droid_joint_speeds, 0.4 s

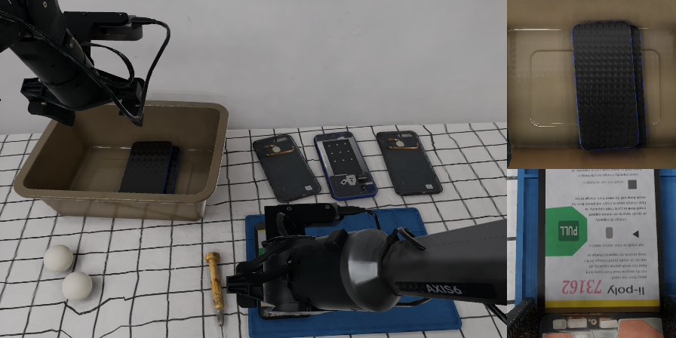R joints 55 117 -66 -44 34 87, 307 -11 20, 44 0 -90, 3 -100 1, 69. L joints -7 112 -99 -2 56 -2, 484 234 178, 39 -3 -92, -8 -100 0, 93. Camera 17 20 554, 69 1 -72, -1 -100 -2

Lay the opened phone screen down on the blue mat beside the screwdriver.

[0.00, 0.00, 0.00, -0.01, -0.01, 0.01, 0.16, -0.01, 0.09, -0.03, 0.01, -0.02, -0.03, 0.06]
